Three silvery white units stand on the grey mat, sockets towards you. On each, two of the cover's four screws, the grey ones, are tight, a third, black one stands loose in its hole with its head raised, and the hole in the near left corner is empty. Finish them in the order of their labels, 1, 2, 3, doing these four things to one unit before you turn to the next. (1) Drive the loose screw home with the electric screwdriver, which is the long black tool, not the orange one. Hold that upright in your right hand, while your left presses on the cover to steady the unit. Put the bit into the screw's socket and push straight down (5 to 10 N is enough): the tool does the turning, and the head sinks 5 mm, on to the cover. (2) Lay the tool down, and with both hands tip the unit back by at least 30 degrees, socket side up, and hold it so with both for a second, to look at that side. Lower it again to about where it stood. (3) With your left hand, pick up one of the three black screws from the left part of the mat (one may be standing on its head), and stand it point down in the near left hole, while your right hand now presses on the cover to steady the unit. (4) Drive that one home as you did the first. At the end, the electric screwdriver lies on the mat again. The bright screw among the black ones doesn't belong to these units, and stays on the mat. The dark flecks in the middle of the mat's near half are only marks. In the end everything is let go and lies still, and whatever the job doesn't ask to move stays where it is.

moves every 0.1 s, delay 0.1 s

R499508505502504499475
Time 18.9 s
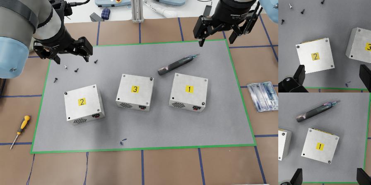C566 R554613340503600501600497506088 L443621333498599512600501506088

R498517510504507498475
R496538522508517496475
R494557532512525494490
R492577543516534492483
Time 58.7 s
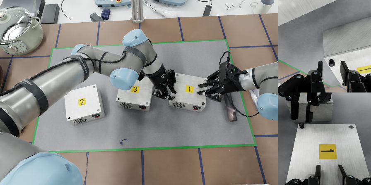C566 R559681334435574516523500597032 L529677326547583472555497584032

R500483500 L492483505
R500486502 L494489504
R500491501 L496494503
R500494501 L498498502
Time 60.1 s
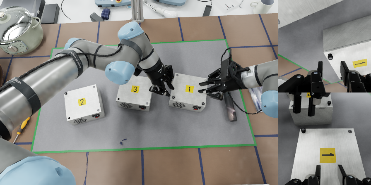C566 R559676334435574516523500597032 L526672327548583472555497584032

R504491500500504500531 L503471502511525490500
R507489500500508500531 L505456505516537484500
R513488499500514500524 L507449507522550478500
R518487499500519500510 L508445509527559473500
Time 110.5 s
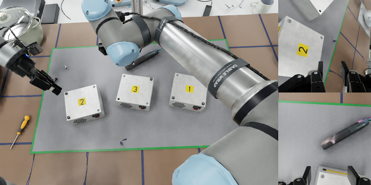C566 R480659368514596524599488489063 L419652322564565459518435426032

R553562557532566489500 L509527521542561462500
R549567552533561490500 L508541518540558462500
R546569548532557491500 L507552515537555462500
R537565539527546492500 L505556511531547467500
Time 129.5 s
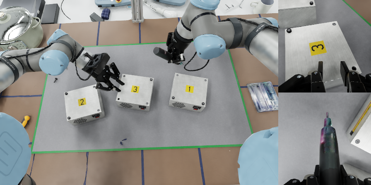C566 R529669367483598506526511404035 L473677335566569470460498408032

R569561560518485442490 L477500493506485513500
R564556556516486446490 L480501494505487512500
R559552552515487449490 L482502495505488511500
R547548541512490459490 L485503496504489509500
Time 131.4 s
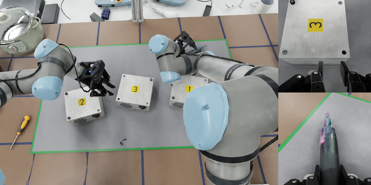C566 R557700392554577534552501414035 L464678333555583490483500402032

R499496500500500500520
R498481497499498500520
R496465495498495501520
R488448483493482502520
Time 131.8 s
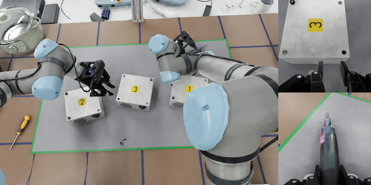C566 R556698391554577534552501415048 L464678333555583490482500402032

R479437471489471504506
R469431456484455505500
R461427444481443506500
R454434434483433506500
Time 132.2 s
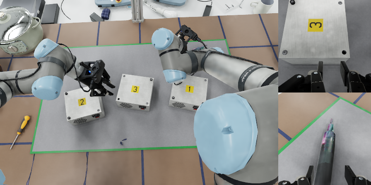C566 R552685385544581538569496428055 L464678333555583490482500402032

R449442427486427505500
R446455422491424505500
R444466420496423505500
R443478419501422505500
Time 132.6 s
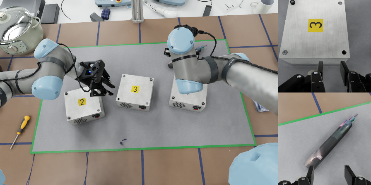C566 R539670366511589544599494487054 L464678333555583490482500402032

R443487418505422506500
R444496419509422506500
R445502420512423507500
R449511425515425507500
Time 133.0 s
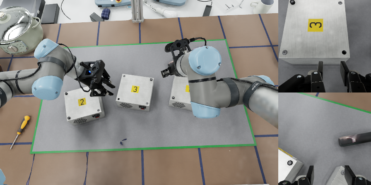C566 R527668349481588543590498543054 L464678333555583490482500402032

R452517430518427508500
R460523442519436508500
R467526452520443509500
R476525465517456508500
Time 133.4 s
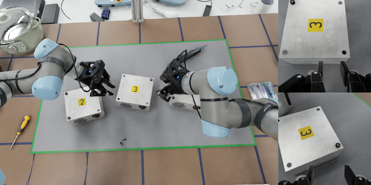C566 R514673331449580532544493589054 L464678333555583490483500402032

R483523475514467507500
R490516484510479505500
R494510491506488503500
R497506495504493502500
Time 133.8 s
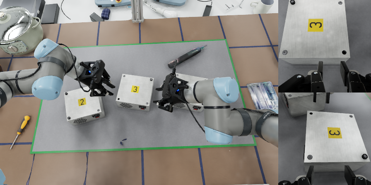C566 R510678325437574525520484597054 L464678333555583490483500402032

R499503498502497501500
hold
hold
hold
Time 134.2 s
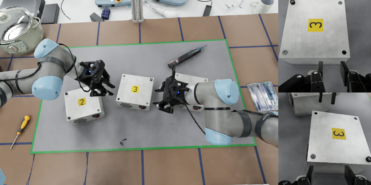C566 R510679325436573525518482597054 L464678333555583490483500402032

hold
hold
hold
R500509500499500499478 L500510500
R499519500499500499478 L500519500
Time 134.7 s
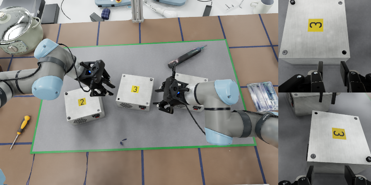C566 R510679325436573525518482597054 L464678333555583490483500402032

R497530501499500499478 L502530499
R494538501 L505538499
R491532501500500500485 L508532498
R488524501 L512524497
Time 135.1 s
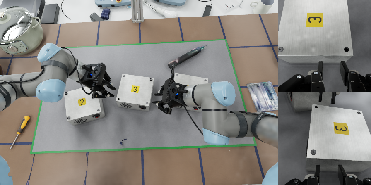C566 R509686325436573525518483597032 L464685333555583490483500402032

R490514501 L510514498
R492508501 L508507498
R495503501 L505504499
R497501501 L503502499
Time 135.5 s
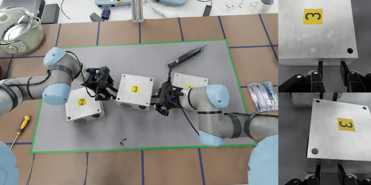C566 R507689325436573525518483597032 L467689332555583490483500402032

hold
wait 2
R499496502497499501500 L501497501497501501500
R499492503493499501500 L502493503493501501500
R500485508485499503500 L503486507485501503500
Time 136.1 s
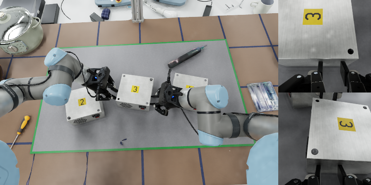C566 R507690325436573524518484597032 L467689332555583490483500402032

R501478512478500504500 L505479512478500504500
R502474516473500505500 L506476516472500505500
R502471519469500506500 L506474519469500505500
R502471522467500507500 L507474522467500506500
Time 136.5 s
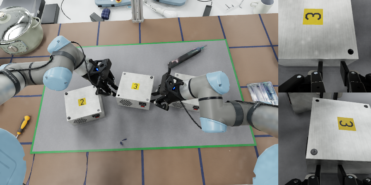C566 R508686328435575512518500598032 L467685335552582477483483403032

R503471523466500507500 L507474523466500506500
R502477519473500506500 L507479519472500505500
R501482515480500504500 L506485514479500504500
R500487510487500503500 L505490509486500502500
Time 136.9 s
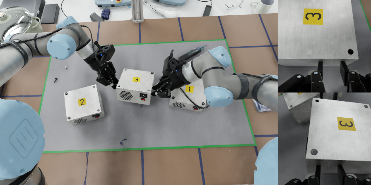C566 R508681333431572492517527595032 L468680340548575456484458411032

R499491507491500502500 L505493506491500501500
R499493506494500502500 L504495504493500501500
R499495505495500502500 L504496504495500501500
R499495505496500502500 L504497503495500501500
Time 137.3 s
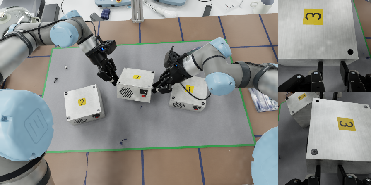C566 R509679335430570485517536592032 L468678342547572449485449415032

R499495504496500502500 L504497503496500500500
R499495504496500502500 L504497503496500500500
R499495504496500501500 L504497503496500500500
R498495504496500501500 L504497503496500500500
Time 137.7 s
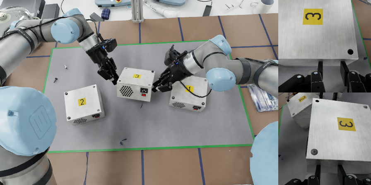C566 R509678336429569483517539590032 L469677343547570446486446417032

R498496504496500501500 L504497503496500500500
R498496504496500501500 L504497503496500500500
R499496504497500501500 L504498502496500500500
R498496503 L504498501497500500500
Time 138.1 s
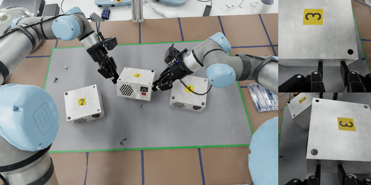C566 R509678336429568481516543589032 L469677344547569444486443419032

R498497502 L504499500
R498497501 L504499500
R498497501 L504499499
R498497501 L504499499
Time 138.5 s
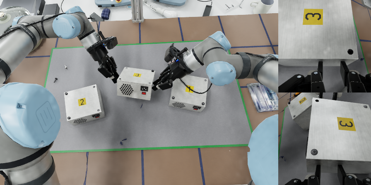C566 R509677337429568480516544588032 L469677345546568443486442420032

R498497501 L504499499
R498497501 L503499499
R498497501 L503499499
R498497501 L503499499
R498497501 L503499499
R498498501 L503499499
R498498501 L503499499
R498498501 L503499499
R498497501 L503499499
R498497501 L504499499
R498497501 L504499499
R498497501 L504499499
R498497501 L504499499
R498498500 L504499499
R498498500 L503499499
R497499496505500501500 L503501495505501499500
R497501492510500501500 L502502491510501498500
R496504488516501500500 L501505487515501497500
R495505485520501499500 L500507484519500496500
R495506485520501498500 L500508483519500496500
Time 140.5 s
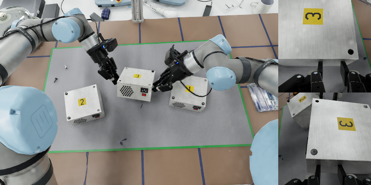C566 R509679335429569484517538591032 L469678343546571447485447416032

R495507485520500497500 L499509483519500495500
R495508486519500497500 L500509484519500496500
R495508487519500497500 L500509486518500496500
R495507489517500498500 L500508487516500496500
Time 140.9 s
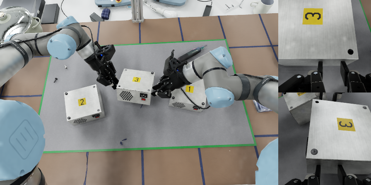C566 R508681332431572497518521596032 L468681339549578460484464408032

R496507490516500498500 L501507489515500496500
R496506491514500498500 L501507490513500496500
R496506492513500498500 L501507491512500497500
R497505493512500498500 L501506492511500497500
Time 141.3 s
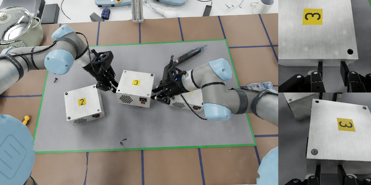C566 R508684329432574506518509598032 L467683337551580469483474405032

R497504493511500499500 L502506492510500497500
R497504494510499499500 L502505493509500498500
R497503495508499499500 L502503494508500498500
R497503495507499499500 L502503495507500498500
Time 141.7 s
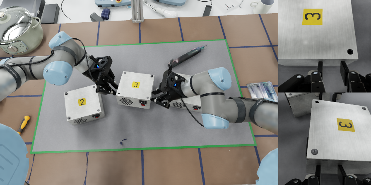C566 R508685328434574513519499598032 L467685335552582477483484403032

R497503496506499499500 L502503496506500498500
R497503496506500500500 L502503496506500498500
R497503497505500500500 L502503496505500498500
R497503497505500500500 L502503497505500498500
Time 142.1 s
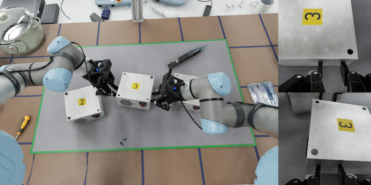C566 R508686327434574516518495598032 L467686334553583481483488402032

R497502497505500500500 L502502497504500498500
R497502497504500500500 L502502497504500498500
R498502497504499500500 L502502497504500499500
R498502497504499500500 L502502497504500499500
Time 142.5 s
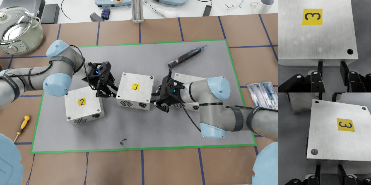C566 R508687327435573520519490598032 L467687334554583484483493402032

R498502497504499500500 L501502497504500499500
R498502497504499500500 L501502497504500499500
R497502497504500500500 L501501497504500498500
R497502498504500499500 L501501498504500498500
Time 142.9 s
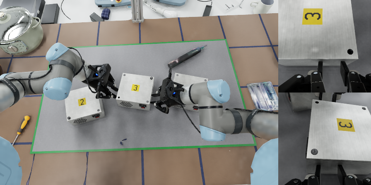C566 R508688326435573521518488598032 L467688333554583487483495402032

R497502498504500499500 L501501498504500498500
R498502498504500499500 L502501498504500499500
R498501498503500500500 L502501498503501499500
R498500498 L502500498
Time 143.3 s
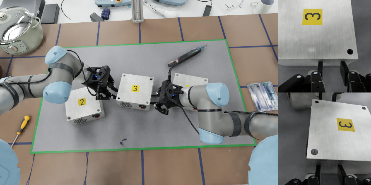C566 R507689326436573524519485597032 L467689333555583489483499402032

R498499499 L502499499
R498499499 L502499499
R498499499 L502499499
R498498499 L502499499
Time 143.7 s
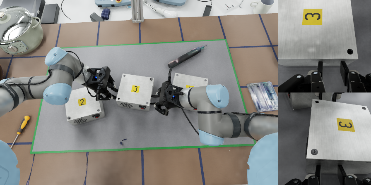C566 R507689326436573525519483597032 L467689332555583490482500402032

R498498500 L502499499
R498498500 L502499499
R498498500 L502499499
R498498500 L502499499
R498498500 L502499499
R498498500 L502499499
R501498499 L499499500
R505498498 L495499500
R505496498 L491491501
R506493498 L488484502499502499500
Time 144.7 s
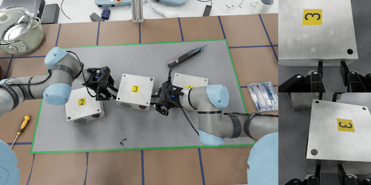C566 R508689325435572525518483597032 L467689332555583490482500402032

R506488499 L475473507499511499500
R505483499 L463463513499520499500
R505476499 L446452519498532499500
R505471499 L431443523497542498500
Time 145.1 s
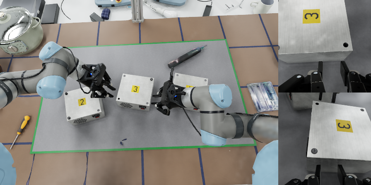C566 R509686325435572525518483597032 L460682334554583483471499404032

R503470500499500500500 L417445526496551498500
R501470502498499500500 L407448529495558497500
R496473505497499500500 L399460531495563496500
R493476508496499501500 L394472533494566496500
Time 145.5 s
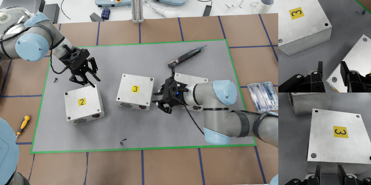C566 R510680325435573524518484597032 L443672340544582463439497421032

R486482512494499501500 L392490534494568496500
R481487516493500501500 L391505535494568496500
R477491519492500501500 L395526535494565496500
R475495520491500501500 L399542534494562497500
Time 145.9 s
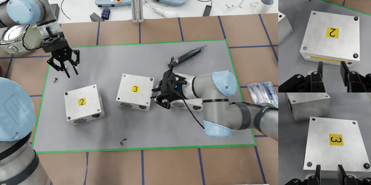C566 R506675328435573520518489598032 L415669349515578440404497472032

R477498519492500501500 L409554532494556497500
R478499517492499501500 L417562529495551498500
R482501514493499501500 L431561525496543498500
R485503511494499501500 L443558521496535499500
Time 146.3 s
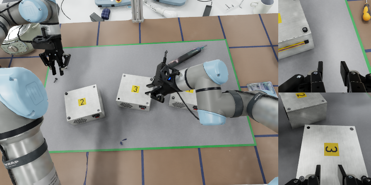C566 R501675332434574515518495598032 L396680356490576435401499514032

R490505508496500501500 L460549515497524499500
R494507505 L474541509498516499500
R496505503 L485528505499509500500
R498504501 L492518502499504500500
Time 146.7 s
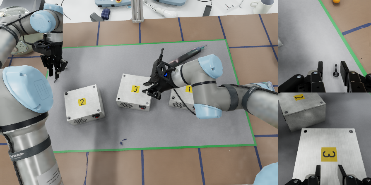C566 R499676334434574512518500598032 L384693360475574438407500537032

R499502501 L496510501
L498505500
L498503500
hold
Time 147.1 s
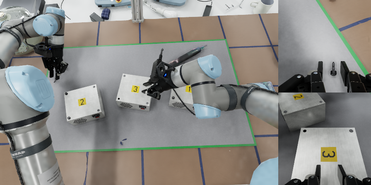C566 R498677335433574512518500598032 L384696360474574438408501539032

hold
hold
hold
hold
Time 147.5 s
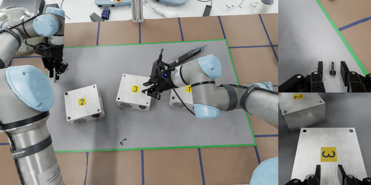C566 R498677335433574512518500598032 L383696360474574438408500539032

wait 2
R499504499 L500504500501504500500
R499509499 L499508500501507500500
R499511499 L499512500501507500500
R499513499 L500513500501506500500
R499510499 L501510500501504500500
R500507499 L501507500
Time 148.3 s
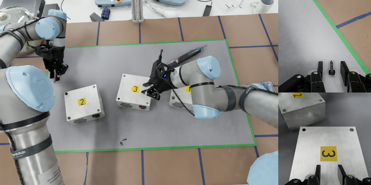C566 R498679335433574512518500598032 L383699360471574440410500543032

R500505499 L501504500
R500503499 L501502500
R500502499
R500502499
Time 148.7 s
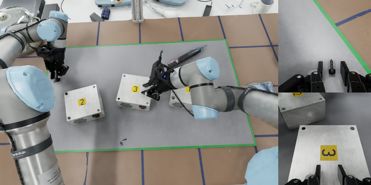C566 R498680335433574512518500598032 L383700360470575440410500545032

hold
hold
hold
hold
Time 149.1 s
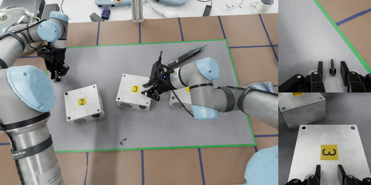C566 R498680335433574512518500598032 L383700360470575440411500545032

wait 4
R500501500 L500500500499499500468
R500502500 L500500500500499500468
L500499501500500500468
L500499500
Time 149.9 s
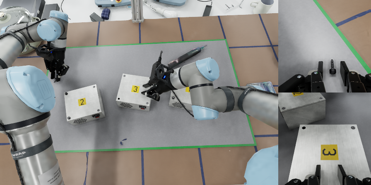C566 R498680335433574512518500598032 L383700360470575440410500544024

L503489499501500499485
L506478497502500499490
L521464491509499496490
L535453484515499493490
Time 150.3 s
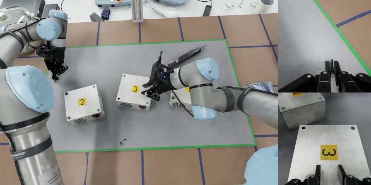C566 R498680335433573512518499598032 L383698360471575441410500544010

L554444477524499490490
L568438471530499487490
L582440465536498484490
L591444461540498483490
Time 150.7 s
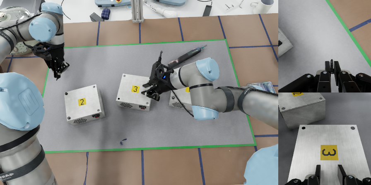C566 R498680335433573512518499598032 L397683355479588457410499543010

L599457458544498481490
L604468456546498480490
L607480454548498479490
L609488453548498479490
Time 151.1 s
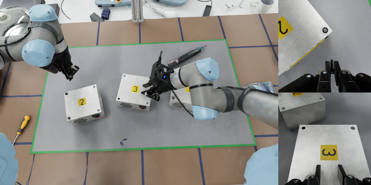C566 R498680335433573512518499598032 L421673345494600492408498540010

L610493452549498479490
L610495451548497479490
L604495453545498480490
L596495455542498481490
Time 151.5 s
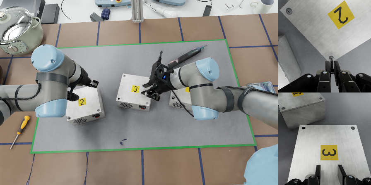C566 R498680335433573512518499598032 L444672337509596528407498537010

L580497461535499484490
L566500466529499486490
L546508475520499490490
L529515482513499493490
